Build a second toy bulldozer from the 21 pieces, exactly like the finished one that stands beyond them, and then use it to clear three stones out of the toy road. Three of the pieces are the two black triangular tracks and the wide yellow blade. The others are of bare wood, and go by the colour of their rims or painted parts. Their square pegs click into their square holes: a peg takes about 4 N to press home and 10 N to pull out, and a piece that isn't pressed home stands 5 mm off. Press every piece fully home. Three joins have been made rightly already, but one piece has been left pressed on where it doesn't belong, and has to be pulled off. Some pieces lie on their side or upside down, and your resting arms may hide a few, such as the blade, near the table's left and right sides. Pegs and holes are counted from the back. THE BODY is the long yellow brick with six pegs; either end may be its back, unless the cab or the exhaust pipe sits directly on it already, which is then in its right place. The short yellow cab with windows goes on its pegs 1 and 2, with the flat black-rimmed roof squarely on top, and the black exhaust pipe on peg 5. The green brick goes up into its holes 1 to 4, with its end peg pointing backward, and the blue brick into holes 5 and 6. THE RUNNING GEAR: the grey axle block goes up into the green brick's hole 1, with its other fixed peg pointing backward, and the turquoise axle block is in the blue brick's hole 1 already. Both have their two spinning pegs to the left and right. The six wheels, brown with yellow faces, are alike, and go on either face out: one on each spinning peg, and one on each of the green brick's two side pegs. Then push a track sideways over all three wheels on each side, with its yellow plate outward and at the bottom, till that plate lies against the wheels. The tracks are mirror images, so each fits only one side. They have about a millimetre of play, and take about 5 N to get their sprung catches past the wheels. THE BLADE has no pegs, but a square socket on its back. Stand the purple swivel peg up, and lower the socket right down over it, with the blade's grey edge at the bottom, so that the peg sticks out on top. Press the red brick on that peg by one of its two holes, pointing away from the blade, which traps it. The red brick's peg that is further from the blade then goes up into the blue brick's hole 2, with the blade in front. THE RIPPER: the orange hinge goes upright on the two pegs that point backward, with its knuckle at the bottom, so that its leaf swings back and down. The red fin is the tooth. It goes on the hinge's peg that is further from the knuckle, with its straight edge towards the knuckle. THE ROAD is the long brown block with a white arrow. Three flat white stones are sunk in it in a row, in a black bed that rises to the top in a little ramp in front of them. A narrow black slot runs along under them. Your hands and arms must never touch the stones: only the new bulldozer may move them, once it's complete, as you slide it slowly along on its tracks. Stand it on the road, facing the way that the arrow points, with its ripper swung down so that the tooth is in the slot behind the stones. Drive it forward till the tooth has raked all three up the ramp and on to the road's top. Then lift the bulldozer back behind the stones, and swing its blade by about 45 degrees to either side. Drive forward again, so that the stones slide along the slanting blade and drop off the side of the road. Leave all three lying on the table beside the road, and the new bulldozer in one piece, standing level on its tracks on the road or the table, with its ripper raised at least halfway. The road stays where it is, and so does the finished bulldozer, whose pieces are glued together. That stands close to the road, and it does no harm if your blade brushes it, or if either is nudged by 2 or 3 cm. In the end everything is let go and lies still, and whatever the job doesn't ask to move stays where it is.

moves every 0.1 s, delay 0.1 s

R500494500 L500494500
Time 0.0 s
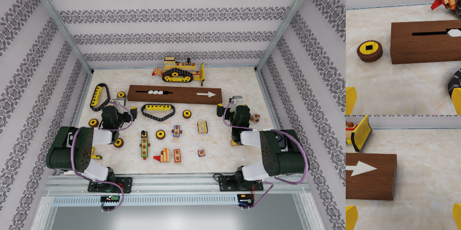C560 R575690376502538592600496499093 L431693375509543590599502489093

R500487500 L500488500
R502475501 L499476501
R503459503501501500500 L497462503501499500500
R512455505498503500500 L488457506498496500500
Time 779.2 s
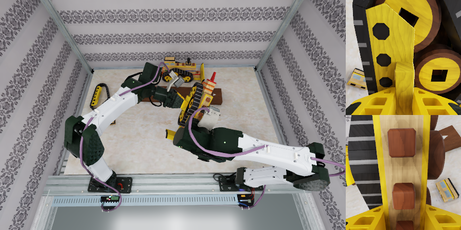C560 R522644329494553585592537483031 L513645349591538485512440421014

R493496500501499504490 L506505496
R495497500501499503490 L505503497500502500490
R498499500500500502490 L505503498
R501500500500500500490 L504501499500501500490
L504501499
L504502499
L504502499
L504501499
L504502499
L504501499
L504502499
L504502499
L504502499
L504502499
L504501499
L504501499
L504501499
L504501499
L504501499
L503501499
L502501499
L502501499
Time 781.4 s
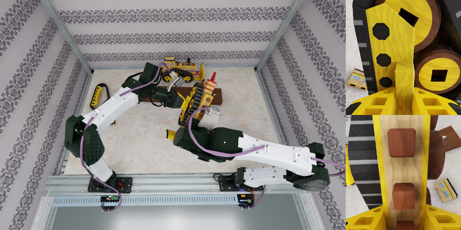C560 R522644329495553585592536483031 L514645349591537485511440421014

L502501499
L502501499500501500514
L502500499500501500514
L502500499500501500512
R497499500
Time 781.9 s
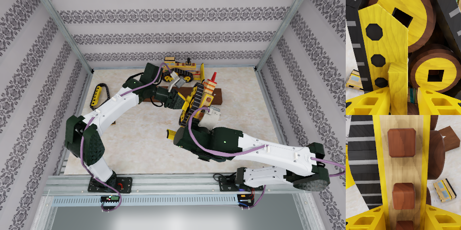C560 R523644329496553584592535483031 L514645349591537484510440421026

R497499500 L499501501
R497499500 L499501501
R497499500
R497499500
R497499500 L492498503
R498499500 L485495504
R498499500 L472494510500498501500
L461493515500496501500
L456501524501493503500
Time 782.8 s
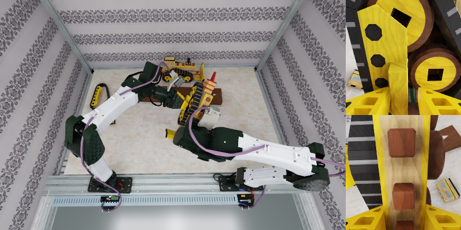C560 R521643329493552585590540483031 L511644351591538485511442419027

R505503498499500496490 L456508529501490504500
R509504498499501495490 L458514534503487506500
R511504499500501494490 L453521543503482508500
R511504499500502494490 L450526548504480510500
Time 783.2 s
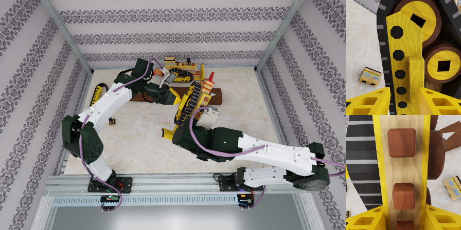C560 R519643329491552585590542484031 L504644356592538490514444418027

R511504499500502494490 L457527539503483509500
R511503499500502494490 L460528534503484509500
R511503499500502494490 L457527534503484509500
R511503500500502494490 L455525535504484508500
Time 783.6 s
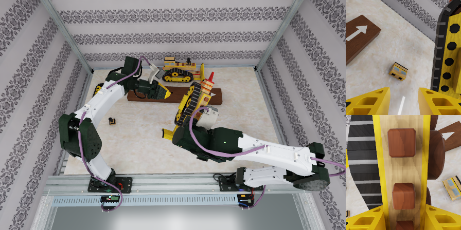C560 R519643329491552585590541484031 L491650368589545507532449420027

R510503500500502495490 L453524534504484508500
R510503500500502495490 L452525532504484508500
R510503500500502495490 L452525530503484509500
R510503500500502495490 L450524529503484509520
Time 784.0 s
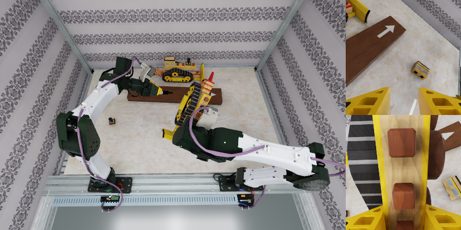C560 R519643329491552585590541484031 L481655376585549519544454423027

R510503500500502495490 L449524527503484509520
R510502500500502495490 L448525525503484509511
R508502500501502496490 L446525524503484509500
R506500501501502498490 L445523523503484509500
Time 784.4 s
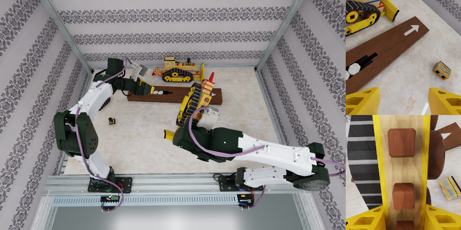C560 R521644328493554584591537484031 L468660384577554533558460429047

R504499501 L445522521502484509500
R504499501 L444522519502484509500
R504499501 L443523517502484509500
R503499501 L443523515502484509500
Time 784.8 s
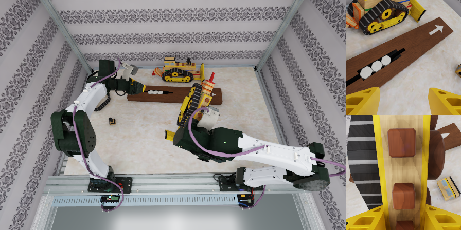C560 R521644328493554584592537484031 L457664389570557543568466435047

R503499502 L442523513501483509500
R503499502 L441521511501483509500
R503499501 L441521510501484509500
R503499501 L440520508501484510500
